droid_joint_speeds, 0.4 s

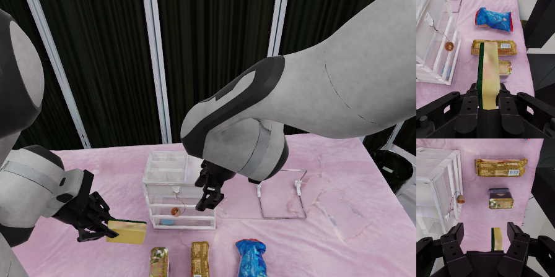R joints 12 1 22 -147 51 153 35, 387 49 316, 0 43 -90, -100 0 0, 62. L joints -4 7 23 -152 -52 131 108, 356 274 240, 0 -59 -81, -100 -1 0, 19. Camera -80 48 940, 73 -3 -68, -5 -100 -1

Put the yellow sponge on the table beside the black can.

[0.00, -0.01, 0.00, 0.00, 0.00, 0.00, 0.00, 0.27, 0.20, 0.50, 0.01, 0.20, -0.28, -0.21, 0.50, 1.00]
